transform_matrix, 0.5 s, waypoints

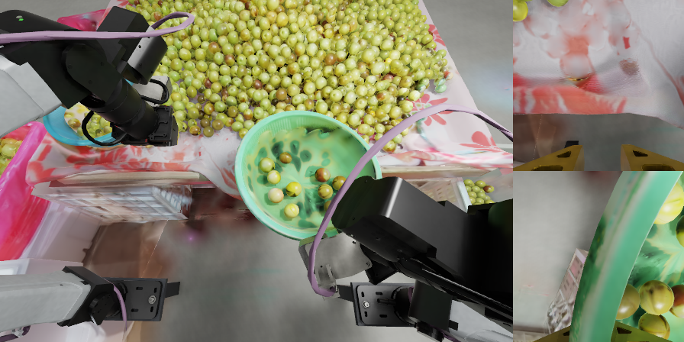R 126 -140 541, 32 17 -93, 83 42 36, 8. L 298 198 544, 25 2 -97, 1 -100 -1, 18. Camera 54 2 923, 42 1 -91, 2 -100 -1
right matrix: -0.449 0.834 0.320 0.126 0.894 0.416 0.168 -0.140 0.007 0.362 -0.932 0.541; gripper: 0.008
left matrix: 0.969 0.007 0.245 0.298 0.003 -1.000 0.015 0.198 0.245 -0.014 -0.969 0.544; gripper: 0.018

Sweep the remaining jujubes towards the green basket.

right matrix: -0.399 0.848 0.349 0.176 0.916 0.382 0.117 -0.182 -0.034 0.367 -0.930 0.548; gripper: 0.000
